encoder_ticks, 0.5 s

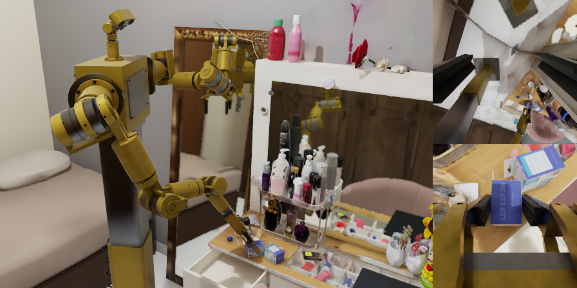R joints -68 92 58 -62 -8 52 32, 501 -60 151, 52 19 -83, 34 -94 0, 46. L joints -7 107 -129 -107 120 135 1, 285 491 557, -1 1 -100, 100 0 -1, 91. Camera 479 -1436 1104, -9 93 -34, 99 10 0
1273,3092,2703,1348,1957,2639,2409,46,1969,3260,577,831,3416,3579,2061,91

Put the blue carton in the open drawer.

1259,3085,2711,1250,1965,2720,2387,42,1969,3260,577,831,3416,3579,2061,91
